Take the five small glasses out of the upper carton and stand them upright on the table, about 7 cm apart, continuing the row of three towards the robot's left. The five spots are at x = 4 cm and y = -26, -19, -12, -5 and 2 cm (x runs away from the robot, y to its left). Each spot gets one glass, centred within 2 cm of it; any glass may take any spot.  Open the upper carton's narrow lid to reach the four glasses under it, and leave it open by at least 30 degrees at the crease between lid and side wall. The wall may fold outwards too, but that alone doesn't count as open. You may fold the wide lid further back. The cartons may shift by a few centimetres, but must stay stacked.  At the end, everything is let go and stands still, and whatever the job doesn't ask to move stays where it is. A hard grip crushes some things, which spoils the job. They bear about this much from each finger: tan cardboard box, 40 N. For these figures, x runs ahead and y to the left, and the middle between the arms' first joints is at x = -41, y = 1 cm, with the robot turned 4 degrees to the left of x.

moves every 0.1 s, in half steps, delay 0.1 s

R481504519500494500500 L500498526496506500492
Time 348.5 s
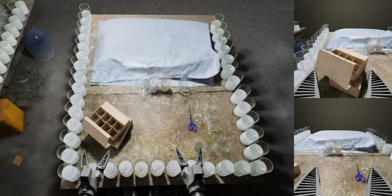C561 R561774323496534594600500505119e546738160 L438779319503536593600497498119e434735156

R463506541498490500500 L498498554492510503492
R441510567498484498500 L500490586490516505482
R428506583500480498500 L502484606488520505487
R421506594500476498492 L501476620490522505480
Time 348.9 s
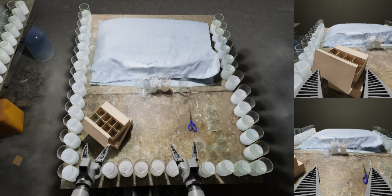C561 R552777332488536592599501513119e550750169 L438780329510544589599498490100e427751171

R419504596500476498492 L497472627490522505487
R417502598500476498493 L493474625488522507479
R417504598500476498500 L489474621488522507487
R415504596500476500495 L479488620481522511478e310370674
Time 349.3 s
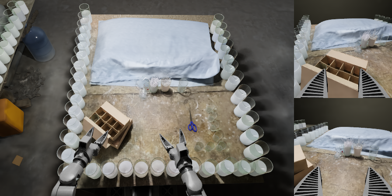C561 R536780349474539588596500529109e556770194 L440778350523550583597498475072e407765211

R415504594498476500500 L471490628475526516485e330342695
R410506589498478498495 L463490623471526520477e360324697
R408506583500478498500 L444480610476520522486e404320669
R401508569500478498494 L448480578480516522479
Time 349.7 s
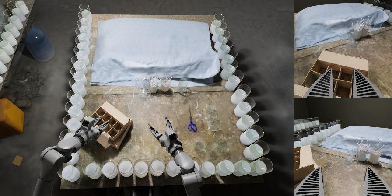C561 R518784366460541582590501544102e559777220 L442783367533567567590498457042e383744240

R396508562500480498500 L472488552479518518488
R389508550500482500494 L475492542479518518481
R389508542500484500500 L475490538481516517488e507382592
R386508530500486498493 L478488534481516517481e517392589
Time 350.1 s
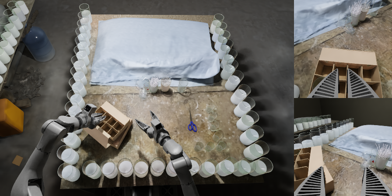C561 R495788376449542575583501556094e556778237 L439788373533582547583498444015e378719262

R388508526500488498495 L479476544485514517488
R387508522500488500494 L493466539495508508500
R389508520502488500500 L502466524
R409506517502490500500 L496488506e498472502
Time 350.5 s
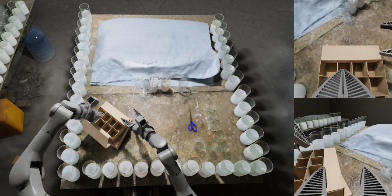C561 R472792379442544569577501564085e549776246 L437788377529589536578499437000e382705276

R427502515500492498500 Le498472500
R463498513 L493484515
R489494509 L497488510
R502498504
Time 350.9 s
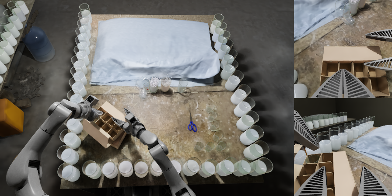C561 R460793381439544566574501568085e544774251 L436787378529589536578500437000e382702276

R502500504
hold
hold
hold
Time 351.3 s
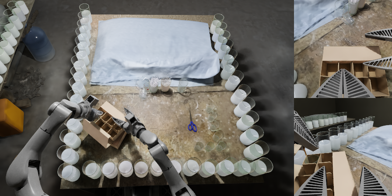C561 R460792381439544566574501568085e544774251 L436787377529589536578500437000e382702276

hold
hold
R492522505502500500495
R485544511502498500495
R481558511500496502493
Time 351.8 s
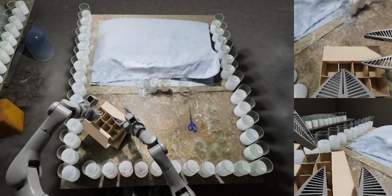C561 R459795382439544566574500568081e544774251 L436787378529589536578500437000e382701276

R481558511500496502495
R486532505500498500493
R492506501500498500493
R496496500500500502493
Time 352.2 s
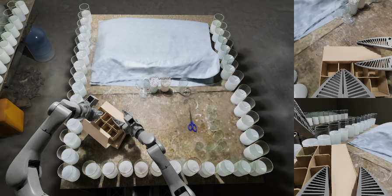C561 R457804384438544565573500569070e543774251 L436787378529589536578500437000e382701276

R498498500500500500493
R498500500500500500493
R500500498500500500493
R500500498500500500493
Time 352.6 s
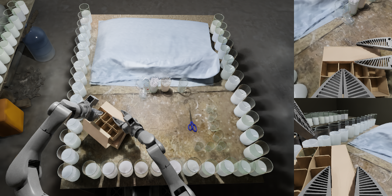C561 R457804384438544565573500569060e543774252 L436787378529589536578500437000e382701276

R500500498500500500495
R500500500500500500495
R500500500500500500507
hold
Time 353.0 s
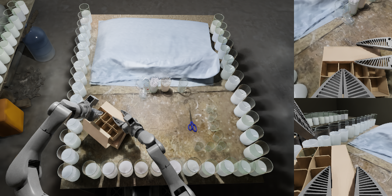C561 R457804384438544565573500569059e543774252 L436787378529589536578500437000e382701276

hold
hold
R500496500487500511500
R502494502475500520500
R502492504468500524500
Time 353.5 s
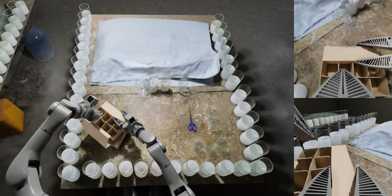C561 R457803384436544563572507569059e542773253 L436787378529589536578500437000e382701276

R502492506466500525500
R503492508466500525500
R503492508468500524500
R503492508468498524500
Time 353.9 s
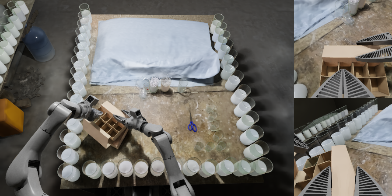C561 R458801385428546553569535563059e539769261 L436787378529589536578500437000e382701276

R502492506466498527500
R502492506466498527500
R500492506466500525500
R500492504466500525500
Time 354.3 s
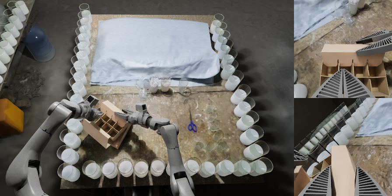C561 R459799387420543542560560553059e538763272 L436787378529589536578500437000e382701276

R498492502466498525500
R500492502468498524500e518458559
R500492504468498524500e522456559
R506496506481500513500
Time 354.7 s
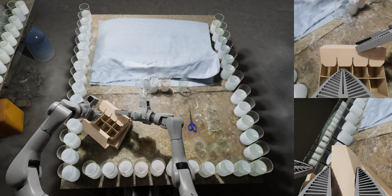C561 R459798388413536533547580537059e538756282 L436787378529589536578500437000e382701276

R504498504492500505500
hold
hold
hold
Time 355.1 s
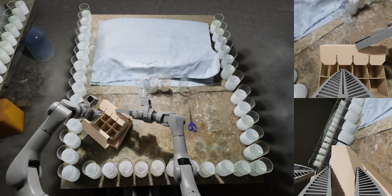C561 R460798389411535530544584532059e540753286 L436787378529589536578500437000e382701276

hold
R500500498500500500520
R500500498500500500520
R500498500500500500512
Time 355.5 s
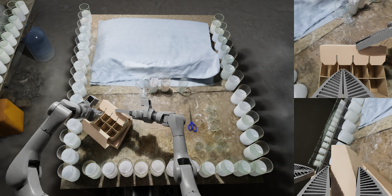C561 R460798388411535530544584532071e540753286 L436787378529589536578500437000e382701276

hold
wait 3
R522486492
R545474485
R567470477 L504526500
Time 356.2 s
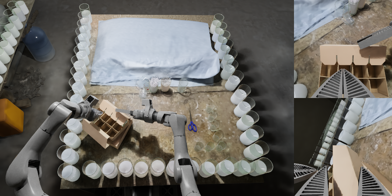C561 R463795388411535530544584532077e542754285 L436787378529589536578500437000e382702276

R576468470 L506552500502500498500
R588470466502502496500 L512570497e495514492
R600476465505504492500 L510574495502500496500e495514492
R619492457509510481500 L513546515506500498500
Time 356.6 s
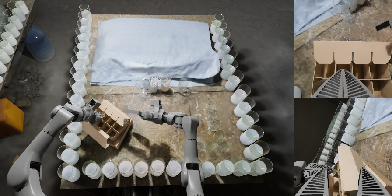C561 R477786382411533531543584533077e552760281 L438797377530588536578499437000e382704276

R631504454512514475500 L522534522504500498500
R629508448514516475500 L539512537504500496500
R624506445514514477500 L546492551
R620504443514514477500e581522408 L553484562506500496500
